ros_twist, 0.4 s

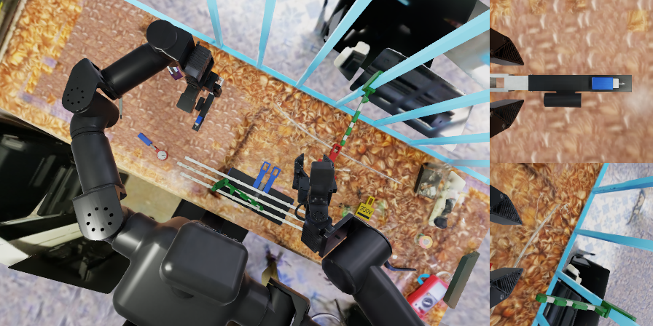R 399 -141 297, 62 15 -77, 44 -88 19, 54. L 450 277 80, 1 0 -100, -8 100 0, 44. Camera 295 32 996, -1 -1 -100, 52 -86 0

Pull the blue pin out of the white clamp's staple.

right_twist: {linear: {x: -0.052, y: 0.024, z: -0.022}, angular: {x: -0.09, y: 0.09, z: 0.16}}
right_gripper: {position: 0.054}
left_twist: {linear: {x: -0.023, y: -0.001, z: 0.014}, angular: {x: 0.00, y: 0.00, z: -0.01}}
left_gripper: {position: 0.039}
